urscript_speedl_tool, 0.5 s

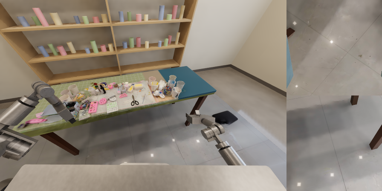R 395 675 462, -1 66 75, 100 1 0, 82. L -496 566 367, 0 100 1, 77 0 -64, 56. Base. Camera 726, -1 69 72, 100 1 0

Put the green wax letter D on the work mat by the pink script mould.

speedl(in_tool([0.000, 0.000, 0.000, 0.00, 0.00, 0.00]), a=5) # right
rq_move(0) # right
speedl(in_tool([0.000, 0.000, 0.000, 0.00, 0.00, 0.00]), a=5) # left
rq_move(85) # left
set_base([0.048, -0.017, -0.069])
